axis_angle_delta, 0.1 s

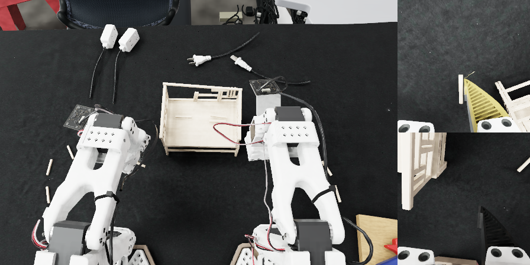R 168 -126 72, 5 0 -100, 12 -99 0, 17. L 178 92 62, 6 -1 -100, 90 -43 6, 3. Camera -10 -7 545, 43 -1 -90, -1 -100 0

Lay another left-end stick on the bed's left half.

right position: 2.3 -4.2 -1.8; rotation: 0.03 0.10 -0.99 20.7; gripper: 1.9
left position: -0.4 -2.6 0.8; rotation: -0.14 0.09 0.99 5.2; gripper: 0.0
